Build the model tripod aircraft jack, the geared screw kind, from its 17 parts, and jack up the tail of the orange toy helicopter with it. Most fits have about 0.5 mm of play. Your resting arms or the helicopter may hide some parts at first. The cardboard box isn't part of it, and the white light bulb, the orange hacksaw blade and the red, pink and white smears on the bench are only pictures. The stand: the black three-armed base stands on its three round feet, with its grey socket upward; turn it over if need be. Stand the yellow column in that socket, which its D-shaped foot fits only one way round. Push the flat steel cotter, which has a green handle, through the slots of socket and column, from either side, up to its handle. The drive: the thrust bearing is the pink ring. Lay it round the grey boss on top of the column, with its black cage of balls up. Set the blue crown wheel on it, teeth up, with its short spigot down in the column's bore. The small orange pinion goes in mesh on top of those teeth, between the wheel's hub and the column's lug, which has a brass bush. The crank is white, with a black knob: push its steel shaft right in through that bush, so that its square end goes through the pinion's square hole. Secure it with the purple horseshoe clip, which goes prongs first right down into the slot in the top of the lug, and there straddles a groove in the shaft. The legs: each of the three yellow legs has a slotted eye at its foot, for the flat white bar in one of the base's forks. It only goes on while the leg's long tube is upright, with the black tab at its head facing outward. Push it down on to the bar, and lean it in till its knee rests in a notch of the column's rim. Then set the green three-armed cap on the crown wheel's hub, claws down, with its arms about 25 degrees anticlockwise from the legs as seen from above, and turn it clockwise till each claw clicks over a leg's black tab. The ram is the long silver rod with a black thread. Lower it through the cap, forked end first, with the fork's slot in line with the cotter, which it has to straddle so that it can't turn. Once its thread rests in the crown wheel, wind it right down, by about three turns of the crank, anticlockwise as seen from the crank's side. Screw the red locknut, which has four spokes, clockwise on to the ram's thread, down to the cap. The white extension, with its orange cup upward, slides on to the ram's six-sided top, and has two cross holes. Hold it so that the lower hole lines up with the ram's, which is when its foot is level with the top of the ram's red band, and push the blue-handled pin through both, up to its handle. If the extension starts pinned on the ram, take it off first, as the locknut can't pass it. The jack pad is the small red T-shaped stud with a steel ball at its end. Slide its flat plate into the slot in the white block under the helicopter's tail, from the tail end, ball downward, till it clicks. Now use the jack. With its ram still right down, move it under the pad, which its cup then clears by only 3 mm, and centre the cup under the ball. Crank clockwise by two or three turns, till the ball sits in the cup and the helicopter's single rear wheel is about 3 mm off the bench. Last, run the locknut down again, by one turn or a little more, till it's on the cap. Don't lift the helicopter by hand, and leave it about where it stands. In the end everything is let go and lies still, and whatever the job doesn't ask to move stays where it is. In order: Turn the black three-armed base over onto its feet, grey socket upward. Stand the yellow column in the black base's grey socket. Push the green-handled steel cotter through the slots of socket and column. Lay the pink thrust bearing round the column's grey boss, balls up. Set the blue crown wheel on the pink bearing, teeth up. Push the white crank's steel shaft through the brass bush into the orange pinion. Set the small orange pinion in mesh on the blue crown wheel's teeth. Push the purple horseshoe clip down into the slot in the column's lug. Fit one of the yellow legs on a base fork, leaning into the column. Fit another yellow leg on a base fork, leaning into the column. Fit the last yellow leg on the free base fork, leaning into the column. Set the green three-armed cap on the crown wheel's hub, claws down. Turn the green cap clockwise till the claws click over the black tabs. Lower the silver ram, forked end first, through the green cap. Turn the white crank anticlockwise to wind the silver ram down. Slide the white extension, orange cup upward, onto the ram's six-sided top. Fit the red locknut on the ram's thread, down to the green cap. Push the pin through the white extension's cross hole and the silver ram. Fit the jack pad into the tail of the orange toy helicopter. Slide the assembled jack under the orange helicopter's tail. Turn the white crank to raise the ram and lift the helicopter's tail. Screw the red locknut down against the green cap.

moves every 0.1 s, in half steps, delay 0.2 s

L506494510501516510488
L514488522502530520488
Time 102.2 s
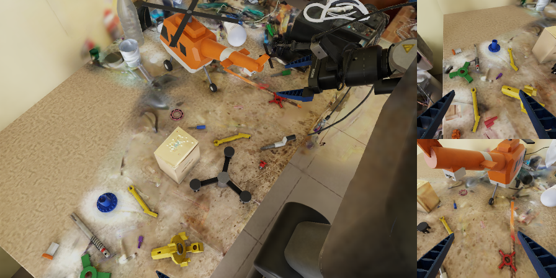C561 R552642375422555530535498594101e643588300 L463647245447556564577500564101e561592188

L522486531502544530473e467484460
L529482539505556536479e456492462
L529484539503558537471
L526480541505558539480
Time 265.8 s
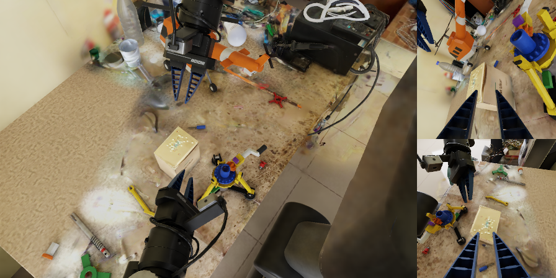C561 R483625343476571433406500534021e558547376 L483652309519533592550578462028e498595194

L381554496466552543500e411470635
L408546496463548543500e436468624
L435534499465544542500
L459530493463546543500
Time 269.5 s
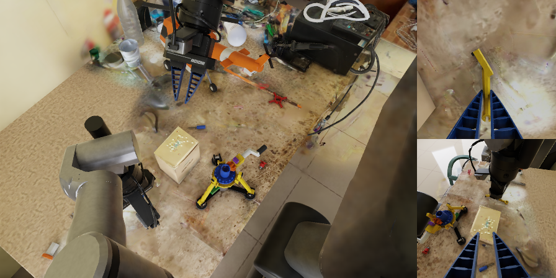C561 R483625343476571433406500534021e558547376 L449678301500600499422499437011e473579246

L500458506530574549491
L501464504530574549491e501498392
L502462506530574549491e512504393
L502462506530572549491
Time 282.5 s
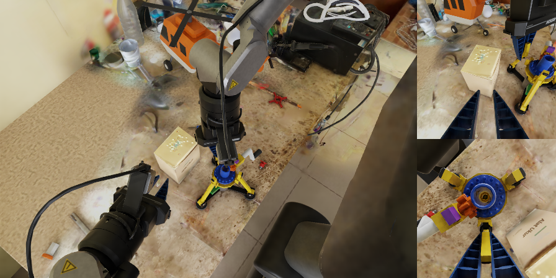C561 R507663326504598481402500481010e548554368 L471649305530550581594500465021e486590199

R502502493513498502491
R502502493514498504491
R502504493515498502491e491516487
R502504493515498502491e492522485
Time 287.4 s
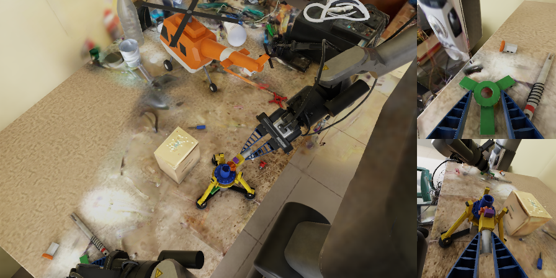C561 R522656321424546454438469572015e627582362 L423681253414550507509501600042e507604201

R500502500500500500487 L501500504500500500462
R501502501500500500487 L501500504500500500462
hold
hold
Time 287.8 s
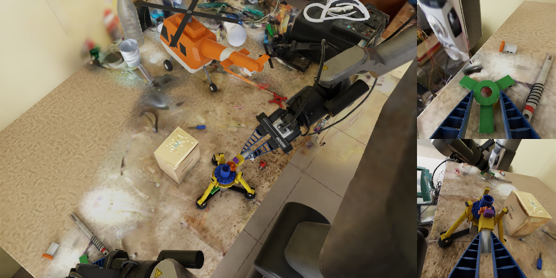C561 R522656321424546454438469572014e627581362 L423681253414550507508500600040e507604201

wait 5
L500484500
L500466500
L520450520506524500490
L541444544511548501490
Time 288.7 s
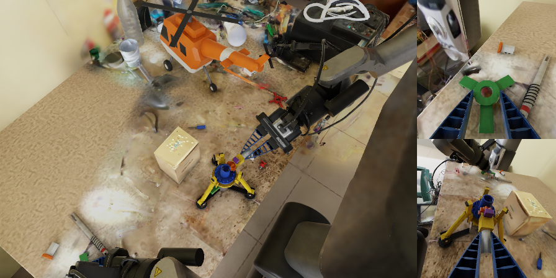C561 R522656322424546454438469572014e627581362 L423679255414550507509500600040e507603199

L559450555513560499490
L564454563513564499490
L566456562513568499490
L564456561513568499490
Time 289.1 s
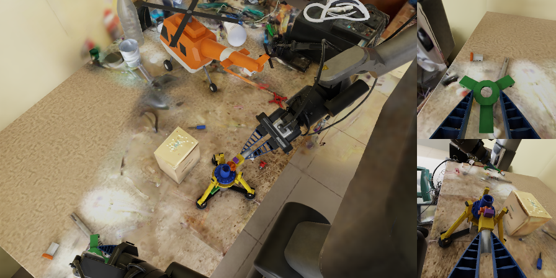C561 R522656322424546454438469572014e627581362 L432668265422548540542492591040e505595187

L565456558510566499490e547500477
L558462556508556501490e590548508
L536472529506534500490
L548468533506540500490
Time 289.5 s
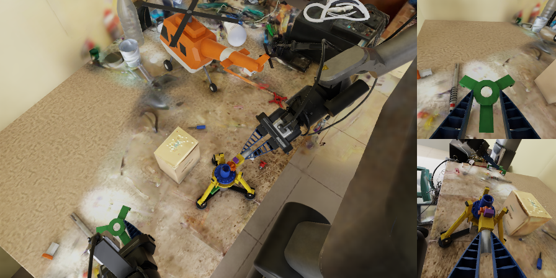C561 R522656322424546454438469572014e627581362 L444660278448544574577485563040e506589180

L576460556506558500490e491512516
L591454566506562500490e466504519
L592456565501558504490
L604464563494556505490
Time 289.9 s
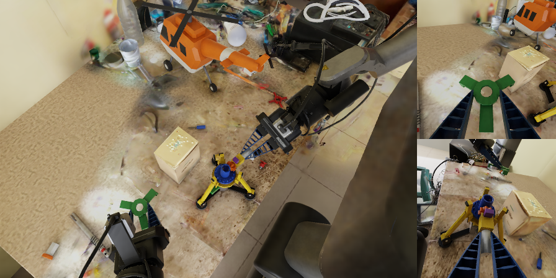C561 R522656322424546454438469572014e627581362 L460652290482540590595483526040e512595183

L608468562491554505490
L613470558491552508490
L611468556491550508490
L613468555491550508490
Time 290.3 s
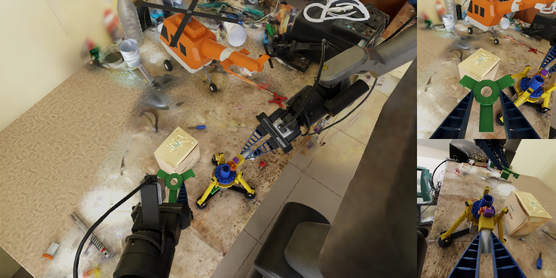C561 R522656322424546454438469572014e627581362 L481645302516544588598486489040e500593188

L610468558491552508490e450512576
L602484546496540511490e476520564
L591496534502528517490
L544520496505502514490
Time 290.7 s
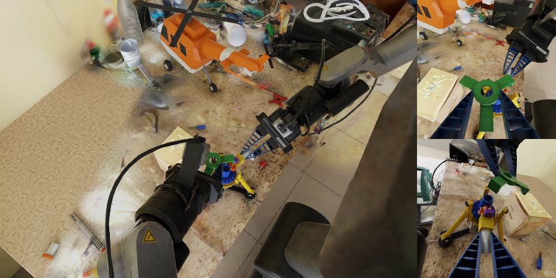C561 R522656322424546454438469572014e627581362 L504640313542551575590489457040e491593197

L496528474512480511490
L483530469504482504490
L497512484500494500490
hold
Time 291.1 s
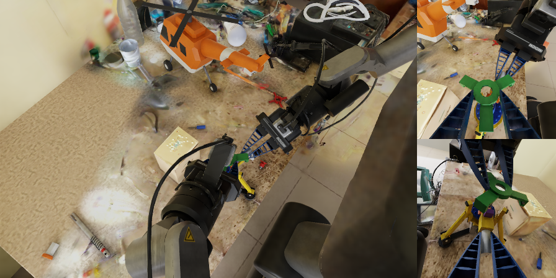C561 R522656322424546454438469572014e627581362 L510643313537551578590500457040e494595197

hold
hold
hold
hold
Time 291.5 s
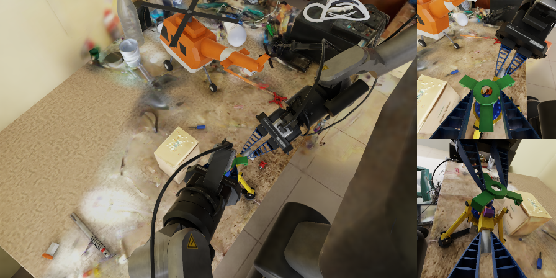C561 R522656322424546454438469572014e627581362 L510644313536551578591500458040e495595195

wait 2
L499504499
L499508499
L497512497
L500512497499498501490
L502510496
L503510497
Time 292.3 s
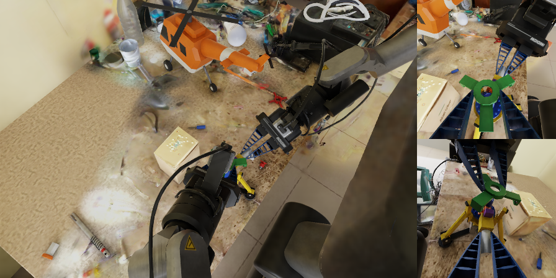C561 R522656322424546454438469572014e627581362 L509645312535551579591501459040e496595194

L503506500
L501508499
L501510499
L501512499
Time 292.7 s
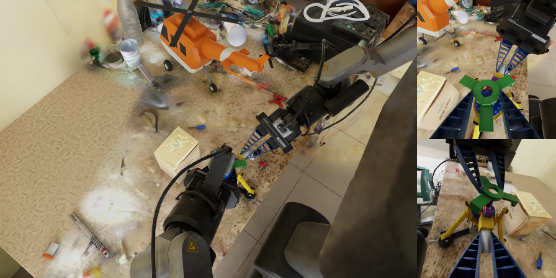C561 R522656322424546454438469572014e627581362 L509646311535551579591501459040e496595194

L501508499
L501508499
L501510499
L503512500
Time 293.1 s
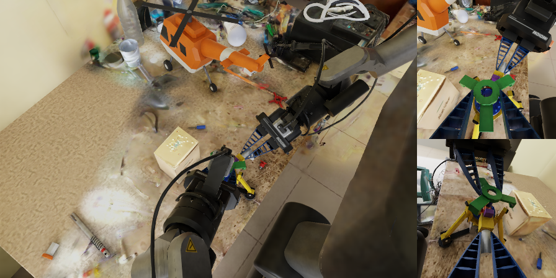C561 R522656322424546454438469572014e627581362 L509648311535551579591501459040e497595194

L503512500
L503510500
L503506500
L503504500
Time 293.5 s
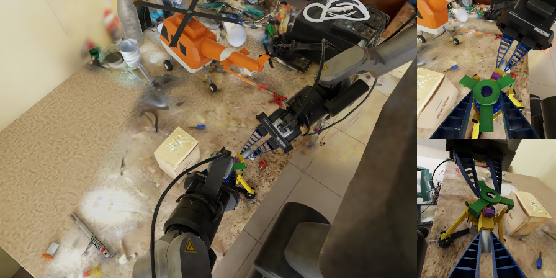C561 R522656322424546454438469572014e627581362 L509649311535551579591501459040e497596194

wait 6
L500500500499504501490
L500500500499510501490
L499500501500514500490
L496502501500514500490
